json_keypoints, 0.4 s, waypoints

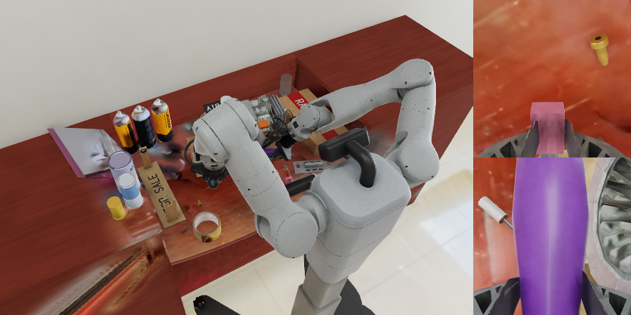R 421 -9 92, 36 51 -78, 93 -20 30, 40. L 387 211 96, 21 -6 -98, 46 88 5, 20. Camera -363 525 1178, 57 -31 -76, -48 -88 0
{"right": {"points": [378.2, -69.7, 185.9, 393.5, -2.6, 83.2, 449.1, -14.5, 100.9]}, "left": {"points": [362.1, 217.3, 213.4, 395.9, 228.2, 97.1, 377.5, 193.0, 95.2]}}

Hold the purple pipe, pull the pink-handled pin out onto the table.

{"right": {"points": [377.5, -69.5, 186.2, 411.5, -6.1, 89.6, 430.2, -10.1, 95.6]}, "left": {"points": [338.1, 237.8, 161.1, 357.5, 234.9, 42.3, 344.8, 219.4, 42.3]}}
